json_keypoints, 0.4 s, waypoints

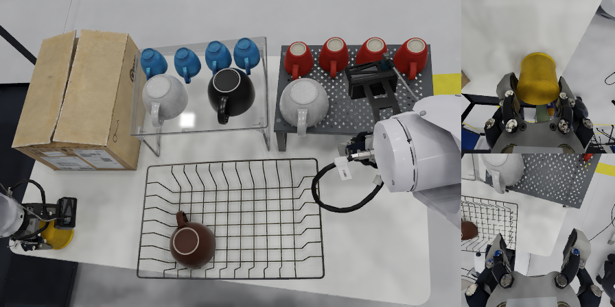R 412 -322 273, 41 7 -91, 17 -99 0, 105. L 293 399 40, 0 -1 -100, -99 -13 0, 71. Camera 155 -209 887, 36 19 -91, 6 -98 -18
{"right": {"points": [362.4, -330.8, 382.1, 401.5, -260.5, 273.1, 422.7, -384.2, 273.2]}, "left": {"points": [292.4, 400.3, 159.8, 247.9, 393.5, 39.6, 337.9, 405.3, 39.9]}}

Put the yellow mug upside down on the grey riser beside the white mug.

{"right": {"points": [362.4, -330.9, 381.8, 401.3, -260.0, 272.8, 422.7, -385.0, 272.9]}, "left": {"points": [292.3, 400.3, 168.2, 256.1, 393.4, 48.1, 329.4, 403.1, 48.3]}}
